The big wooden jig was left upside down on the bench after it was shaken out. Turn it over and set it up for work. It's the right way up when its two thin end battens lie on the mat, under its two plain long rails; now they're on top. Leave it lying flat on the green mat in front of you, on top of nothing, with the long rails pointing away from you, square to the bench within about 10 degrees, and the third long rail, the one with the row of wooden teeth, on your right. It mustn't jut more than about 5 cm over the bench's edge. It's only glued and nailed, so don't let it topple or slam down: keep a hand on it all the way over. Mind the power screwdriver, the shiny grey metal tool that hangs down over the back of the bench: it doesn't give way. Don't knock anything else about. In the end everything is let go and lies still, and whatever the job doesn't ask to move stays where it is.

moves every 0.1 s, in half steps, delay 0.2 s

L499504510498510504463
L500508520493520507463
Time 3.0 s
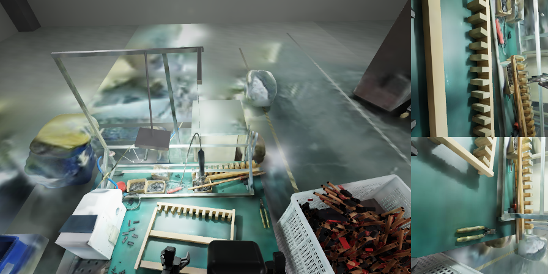C546 R573796326492557582600500510107e581736200 L459796331515556581598500482107e442737206

L497506534493528513470e410522558
L498504542493532515489e401522571
L496506542494536518500
L498508540493536515500
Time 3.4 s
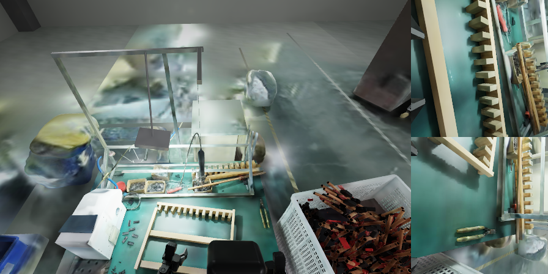C546 R573796326492557582600500510107e581736200 L460798335523562575595503468071e432740213

L497510538493536515500
L499508538493534515500
L499512534491534515500
L499510532493536515500
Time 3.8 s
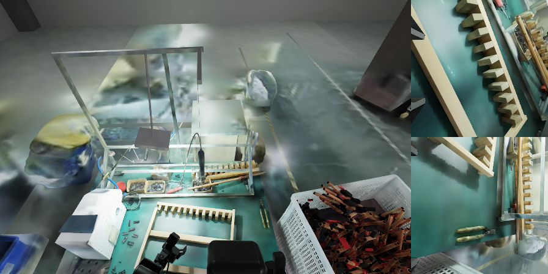C546 R573796326492557582600500510107e581736200 L460800341534569563583510445070e417742228

L497512532493534515500
L497514528492534517500
L500514526492534517500
L500514526493534515500
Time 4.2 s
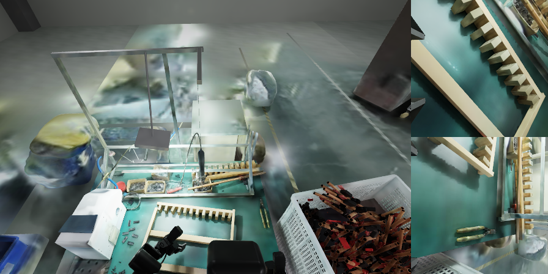C546 R573796326492557582600500510107e581736200 L460804346541577549566512426070e406740245

L498514524493534515500
L498514524493536515500
L500514522491534515500
L498514522493534515500
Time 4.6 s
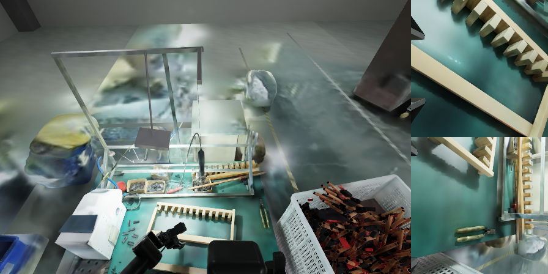C546 R573796326492557582600500510107e581736200 L461807349543584533544512411070e399737260

L502512520493534515500
L501516516493534515500
L503514516493532513500
L501512512493526511500
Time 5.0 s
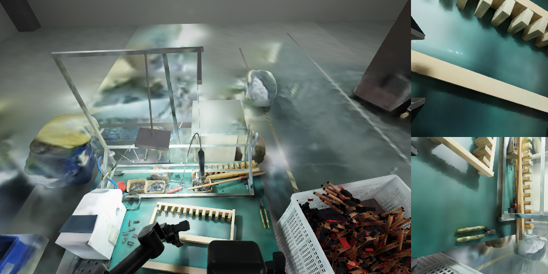C546 R573796326492557582600500510107e581736200 L461811351539591516519509402070e399735273

L505508511495520510500
L505510509497520508500
L506510505495520508500
L502512504495520510500
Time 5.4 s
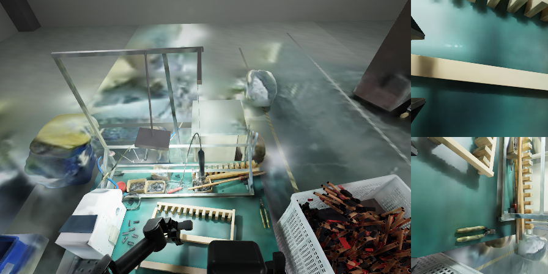C546 R573796326492557582600500510107e581736200 L461814352534594504500505400070e401735281

L503508506497514506500
L504504504498506502500
hold
hold
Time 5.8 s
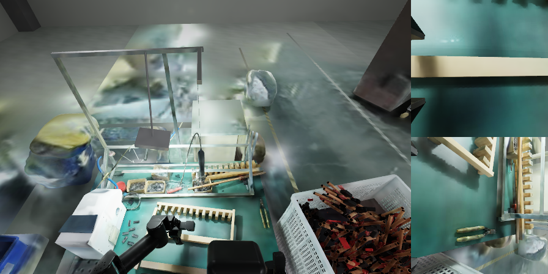C546 R573796326492557582600500510107e581736200 L462816352530596498489501401070e403736285

hold
hold
L502514502500500500485
L504526502500500500485
L504530500500500500489
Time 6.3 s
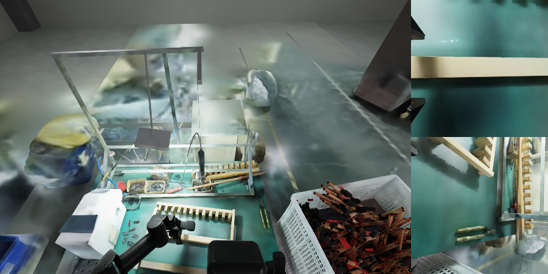C546 R573796326492557582600500510107e581736200 L462816353529596498488501401068e403736285

L504524500
L504518502
L504516502
L502514502
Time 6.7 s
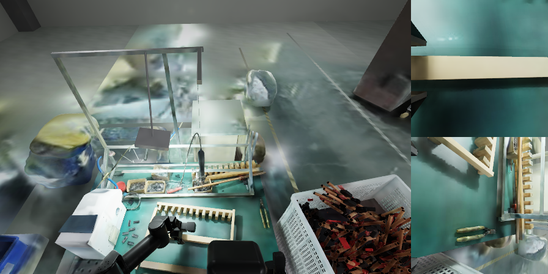C546 R573796326492557582600500510107e581736200 L463821353529596497488501401056e405738286

L502514500
L502512502
L502512500
L502506502502500502460
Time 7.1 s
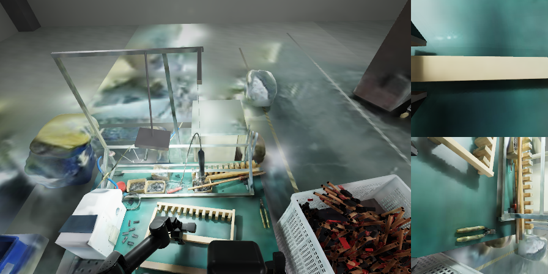C546 R573796326492557582600500510107e581736200 L463824353529596497488501401056e406739286

L502502500502500502460
L502500500500500500460
L502500500500500498471
L502500500500500498471
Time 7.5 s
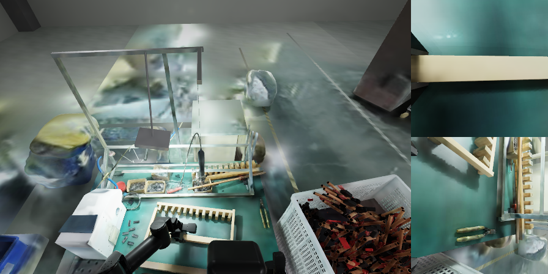C546 R573796326492557582600500510107e581736200 L463825353528596498488501401030e407740286

L502500500500500500471
hold
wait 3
R496492504506494505463 L504480500500498496490
R491484509509488509463 L506462501501498494490
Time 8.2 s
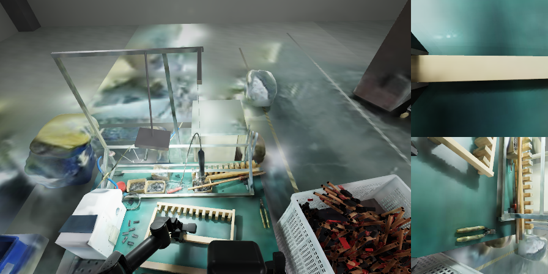C546 R573796326492557582600500510107e582736200 L463825353528596498488501401029e407740286

R487480511513482513471e568490508 L512436501499500486490
R483472514518476518490e581490515 L516422503500500478490
R479472514520472518500 L520424504500500474490
R476472516520474520500 L520430504501500472490
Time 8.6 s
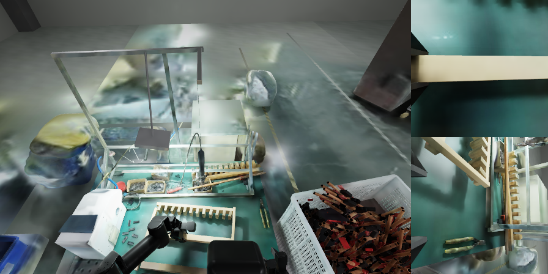C546 R570791329479548585598508520071e588735201 L465818352535594496489500401029e404738285

R472470520520474520500 L522434500499500470490
R470470519520474518500e537518534 L522434500499500470490
R466470521520474520500e533522537 L522436502499500470490
R460472518520474520500 L524436500499500470490
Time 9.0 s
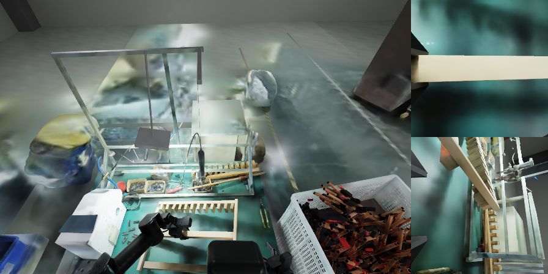C546 R564784332456530585590517541071e596737205 L469805351553585494489500401029e401735282

R458470520520474520500 L524438500499498470490
R454468522520474520500 L524440500499498470490
R452468524522476520500 L526440500499500468490
R448468523522474522500 L526442500499500468490
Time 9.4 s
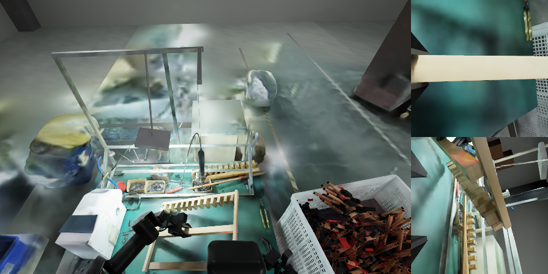C546 R555778335437510577577523560071e600742213 L474794350569572493490500400029e399734279

R444468523520474522500 L528444501499498466490
R441468525520476520500 L528446501499498466490
R438468522522474520500 L528448501499500466490
R436468522522474522500 L528450501499500466490
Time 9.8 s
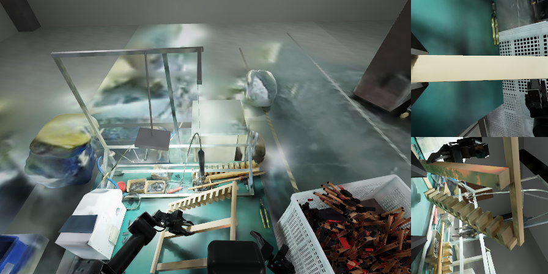C546 R545772338424489564561523576071e598750224 L479784350583555492491500400029e400735277

R434468524520476522500 L530452501499498468490
R432468524520476520500e474532582 L528456501499498468490
R454478518515484513500e494518562 L518466502500500478490
R452480516513484511500 L518470504500500478490
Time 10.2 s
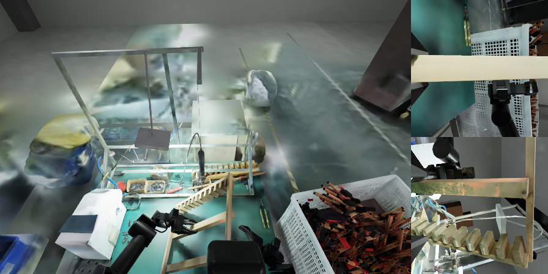C546 R532766342417469546542519589071e592758237 L484776349593536492491500400029e403739275

R440480515515480515500 L522466504500500474490
R450478516513484515500 L522468502500498476490
R450478518513484513500e478510568 L520470502500498478490
R446480515515482513500e479506576 L518466504500498476490
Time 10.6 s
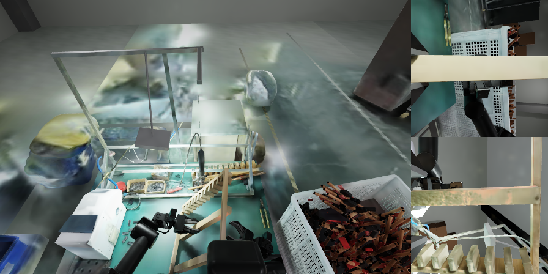C546 R521761344416456532529513595071e587762250 L488772349597522492491500400029e407743275

R443480513515482511500 L518466504500500476490
R453482512511486511500 L514472503502500480490
R463486511507490509500 L512476503501500484490
R469490509505492507500e494496548 L510478503501498486490
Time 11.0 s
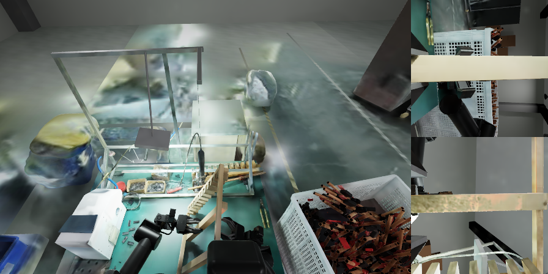C546 R512758346417446517517506598071e582763263 L492769349599508492492500400030e411747274

R477492508505494507500e506494547 L508480505501498488490
R480496502506492503500 L506482505501498490490
R482496502504494502500 L504482504503500490490
R486494505504496502500 L504482502503500490490
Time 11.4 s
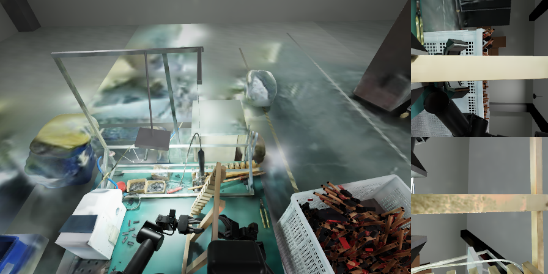C546 R507756348420442511512503599071e579763271 L494767349600502492492500400030e413749274

R486496503e502494526 L504482504503500492490
R488494503504496502500e505492531 L504480504503500492490
R486500499504494500500 L504480504503500492490
R492498503 L502482504503498494490
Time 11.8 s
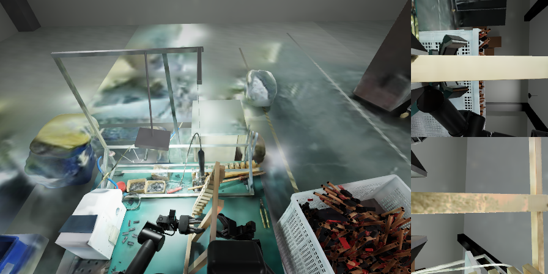C546 R504755349421440508509501600071e577762275 L494767349600499492492500400030e414750274

R496498502 L500484504
L500484504
L500484504
L500484504
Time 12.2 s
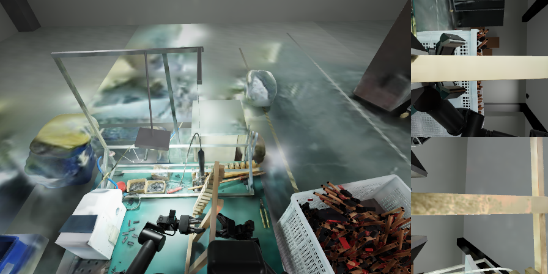C546 R503755349421440506508499600071e577761277 L495766349600497492492500400030e415750274

L500488504
L500494502
L500496502
hold
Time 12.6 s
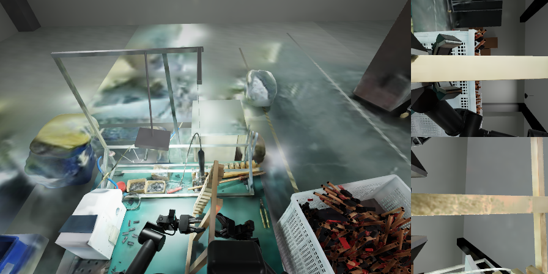C546 R502755349421440506507499600071e577761277 L495765349600496493493501400030e415750274

hold
hold
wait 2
R468476501500500502485
R436454502502500504485
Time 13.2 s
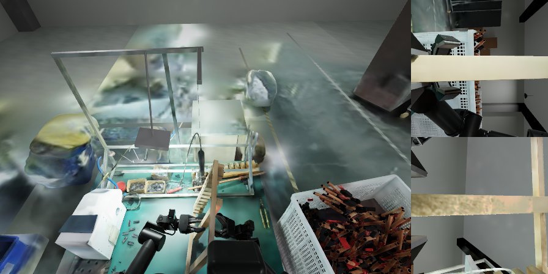C546 R502755349421440506507499600071e577761277 L495764349600496493493501400030e415750274

R450460497504498504460
R484484497502498502460e499498510
R502500500500500500460e509498507
R500502500500500500470
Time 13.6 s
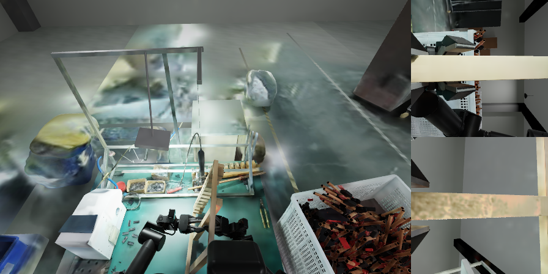C546 R494749349422438505507499600039e573761278 L495764349600496493493501400029e415750274

R500502500500500500471
R502502500500500500471
hold
hold
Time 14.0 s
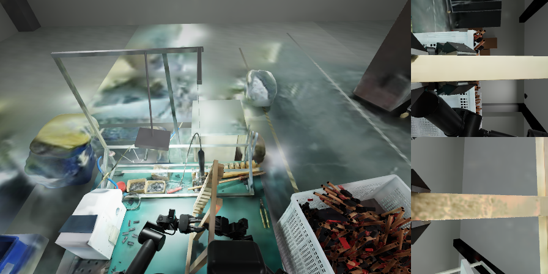C546 R494749349422438505507499600030e574761279 L495764349600496493493501400029e415750274

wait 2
L500500498500502500540
L498500500500500500540
L498506500500500500536
R498486500e514494517 L498514498498500502517
R498486500e518492522 L476514498498500502505
R496494498 L454510500
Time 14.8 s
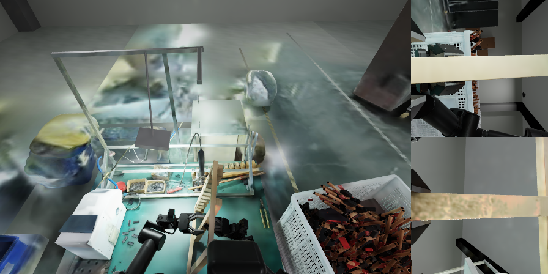C546 R495750349422438506508500600030e575761279 L495763350600494493493503400067e415750274

R500498500500502498490 L434510502
R502494500498504496490 L426512499
R504494496499504494490 L422514499
R503498494e529494511 L452512500
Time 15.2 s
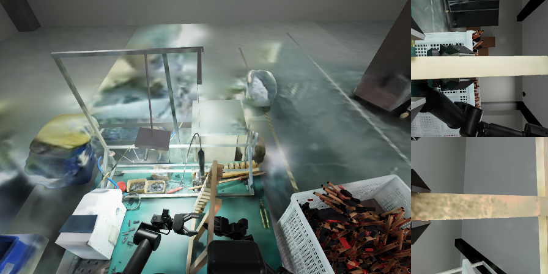C546 R494749349421439506508499600030e577760281 L486764349600495492492502400069e413749273

R503492486499506488490e562490502 L452512498498492504500
R504486480498512474490 L439514490498488504500
R510486479500508480490 L447514491498490504500
R510490477496510480490 L455518490496486504500
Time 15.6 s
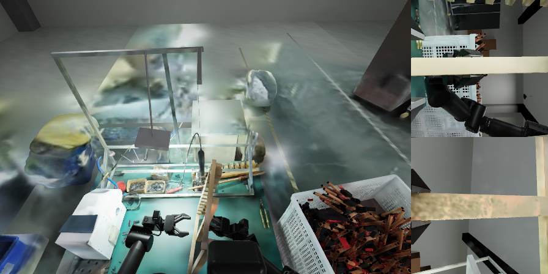C546 R494748348417446511513500599030e586759280 L474766349600496495495502400069e410747271

R506490478492516473490 L451516489497482506500
R512490475495518469490 L447518485495478508500
R512490475493518471490 L451518483495478508500
R510496477491518471490 L456520480495478506500
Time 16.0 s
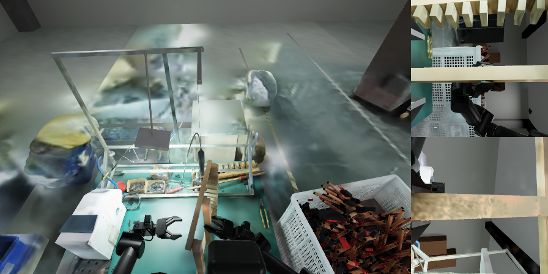C546 R496746346409463521523499597030e602755276 L465768348600499507507501400069e406744264

R510498477491518471490 L459518482497478506500
R510504481488518473490 L462518480495478506500
R510506481488518475490 L464518481495480508500
R509514485486520475490 L468518481495482508500
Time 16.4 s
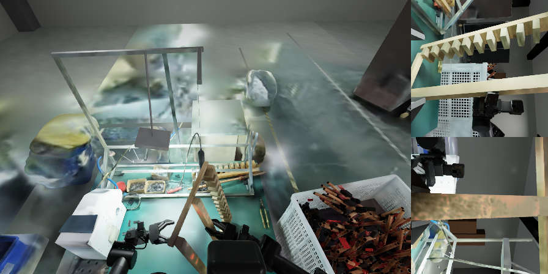C546 R497747343408487536537499593030e616748272 L456771346597503523523499403069e402740255

R507518485486520475490 L470516481497484506500
R507522487486520475490e509494491 L472516481497484506500
R505526488484520476490e499502494 L472516481497484506500
R505530494482522478490 L474516482498486504500
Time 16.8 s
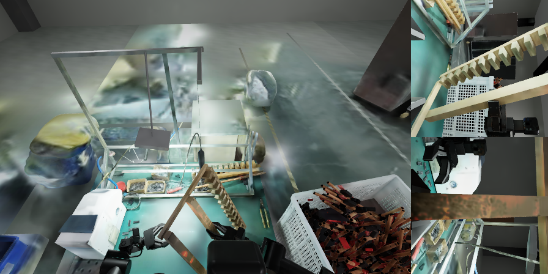C546 R499752342414510550550499587030e621744270 L450773343593507535535499406069e400736248

R503532494484520478490 L476516482498486504500
R502534498484522478490 L477514484498488504500
R502538500482522480490 L477514484498488504500
R502544502482522482490 L479514486498490504500
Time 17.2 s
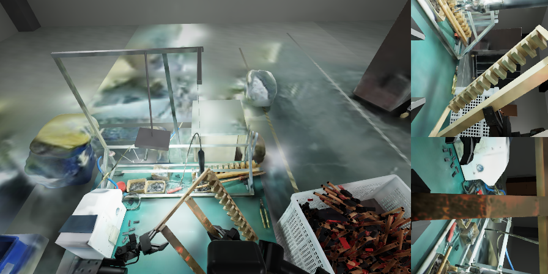C546 R501761341427532560563499577030e618747270 L445775341589510544545499411069e400734242

R502546504482524482490 L479514484498490502500
R503556506480526482490e430542492 L479512486498492502500
R501560506477524484490 L481512486498492502500
R501564508477526486490 L481512488500492502500
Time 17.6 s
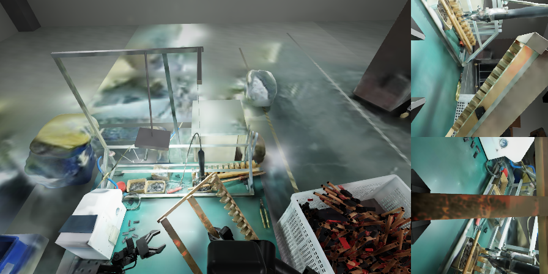C546 R503771343444550566576499565030e607753271 L441777338585512550551499414069e401732238

R501566512477526486490 L481514486498494502500
R501570512475526488490 L481512488498496502500
R501572512475528488490 L483510488500496502500
R501572514477528488490 L483510488500496502500
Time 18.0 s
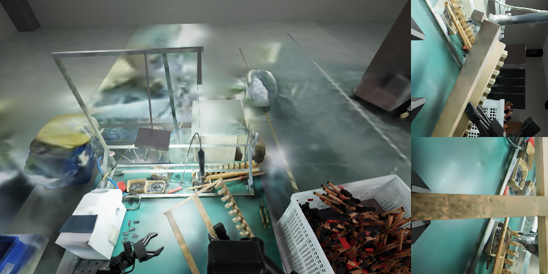C546 R504783346463566565587499550030e592760269 L438779336583514554555499416069e402732235

R497574514477526490490 L485512487
R498572518477528492490 L485512489498498502500
R498572518476528494490e457498528 L487510489
R495544510484516497490e491494533 L491506491
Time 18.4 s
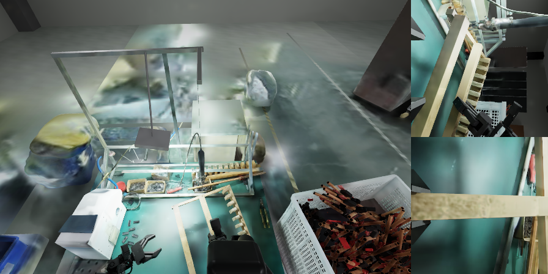C546 R505798350481579559595500531030e577763269 L435780335582514556556500417069e402732234

R499536514489512493490 L493506493
R500536518491516493490 L491506493
R499540516488516495490e489492531 L490506495500498500500
R497526508492510497490e507492535 L492504497
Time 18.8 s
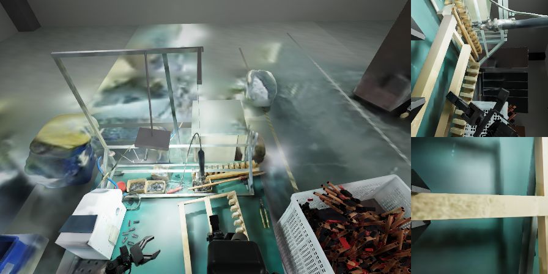C546 R506808353491586551599501517030e571763273 L434781333582515556557500418069e403732233

R501520512494508495490 L494504497
R503520510495508493490 L494504497
R499518508494508495490 L494502497
R499514508496506498490e515492534 L496502498
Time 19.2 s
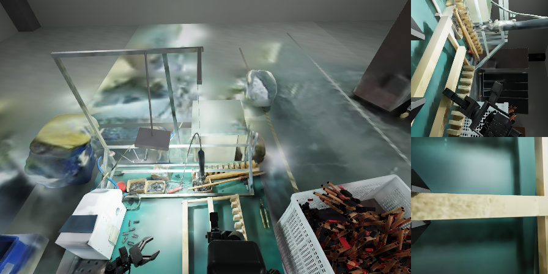C546 R505813356496589545600501507030e569761277 L433782333581515556557500418069e403732233

R501512506496506496490e523490536 L496502498
R507512509499504492490 L496502498
R505512507499504494490 L496502498
R502514504496504496490 L496502498
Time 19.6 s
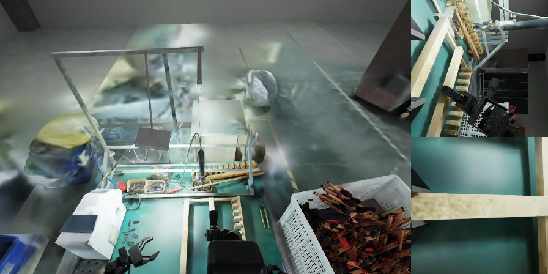C546 R505816358498591542600501501030e569760281 L432782333581515556557500418069e403732233

R504510502e518490528 L496502498
R504504502e522492526
R510502501503498494490
R508502499
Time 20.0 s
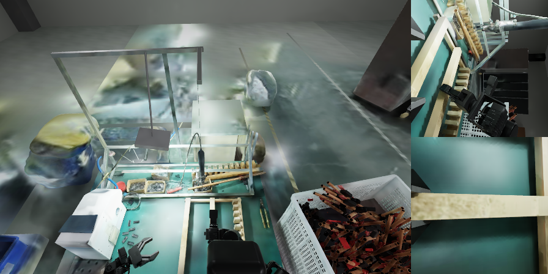C546 R504817359499592540600502498030e569759284 L432783332581515557557500418069e403732233

R506504497
R504504496
R504502498
R504500500
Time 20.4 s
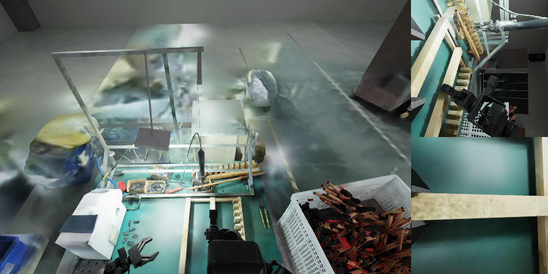C546 R505818359500591541600501499030e570759285 L432783332581515557557500418069e403732233

hold
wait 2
R500502504
R499504510
R497504512
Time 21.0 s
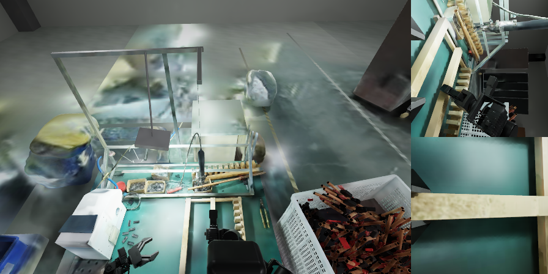C546 R505818359501591541600500499030e571759286 L432783332581515557557500418069e403732233

R495506510e510490525
R495508510e514488527
R501508508
R501506506
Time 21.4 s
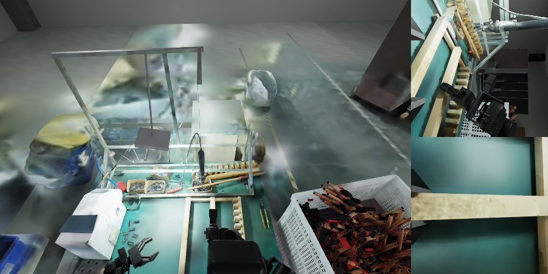C546 R505819360500592540600500498030e571758288 L432783332581515557557500418069e403732233

R500508502
R500508500e511492515
R498506500e512490519
R502508500
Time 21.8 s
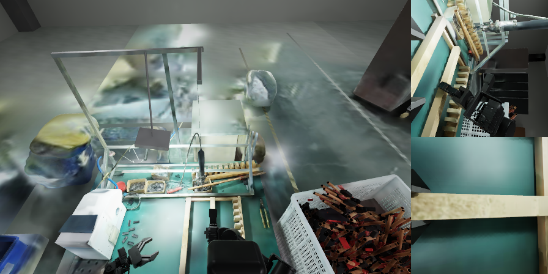C546 R505821361501591541600500498030e572757290 L432783332581515557557500418069e403732233

R502508500
R502512500
R500500500
R500500500
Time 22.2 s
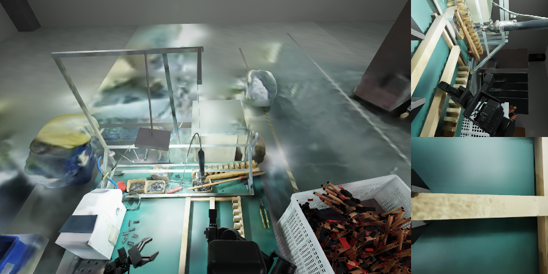C546 R504821362501591541600500499030e574756293 L432783332581515557557500418069e403732233

hold
hold
hold
R500500500500500500540
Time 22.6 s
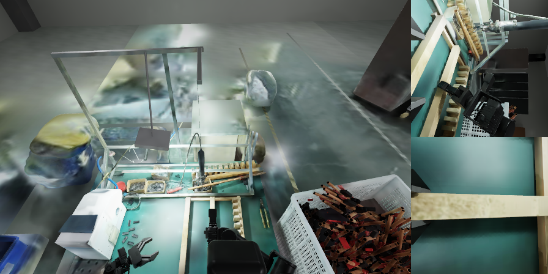C546 R504821362501591541600500499030e573756293 L432783332581515557557500418069e403732233

R500500498500500500540
R500500498500500500540
R502504496500500500526
R503492490500500500513e519494510
R503478484500500500506e523494510
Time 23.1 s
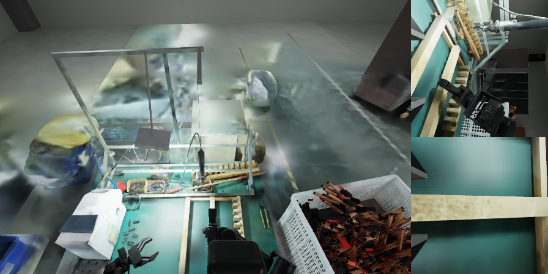C546 R504820362500591541600500499070e574755293 L432783332581515557557500418069e403732233

R506450480
R503430472
R505422468
R511424469
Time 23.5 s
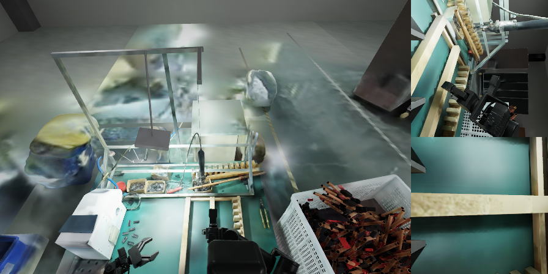C546 R505813358501591541600499498079e578755294 L432783332581515557557500418069e403732233

R516438475e551474533
R516450481e576430587
R518470500
R513486509505496494500
